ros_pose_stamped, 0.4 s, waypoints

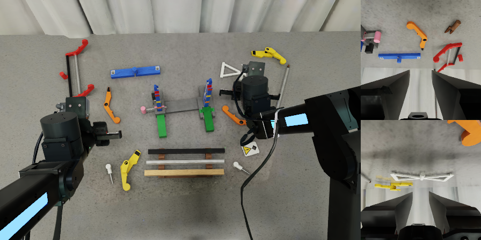R 533 -210 60, 79 -16 -59, 21 98 0, 26. L 398 238 151, 69 -2 -73, 3 100 0, 30. Camera 148 36 761, 37 -4 -93, -9 -100 0
right_pose: {position: {x: 0.5333, y: -0.2098, z: 0.0597}, orientation: {x: 0.094, y: 0.887, z: -0.045, w: 0.449}}
right_gripper: {position: 0.0263}
left_pose: {position: {x: 0.3980, y: 0.2379, z: 0.1515}, orientation: {x: 0.011, y: 0.929, z: -0.006, w: 0.369}}
left_gripper: {position: 0.0295}

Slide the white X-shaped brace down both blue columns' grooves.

right_pose: {position: {x: 0.5640, y: -0.2181, z: 0.0498}, orientation: {x: 0.130, y: 0.906, z: -0.052, w: 0.400}}
right_gripper: {position: 0.0258}
left_pose: {position: {x: 0.3980, y: 0.2381, z: 0.1517}, orientation: {x: 0.010, y: 0.929, z: -0.006, w: 0.370}}
left_gripper: {position: 0.0287}
